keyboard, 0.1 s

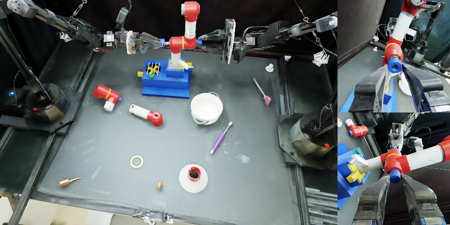R 106 570 659, -100 0 -1, 0 -95 33, 19. L -41 570 658, 100 -1 2, 2 -43 -90, 25. Camera 777, -1 84 54, 100 2 0

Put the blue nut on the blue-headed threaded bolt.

R> x19 L> s1 i10 x25
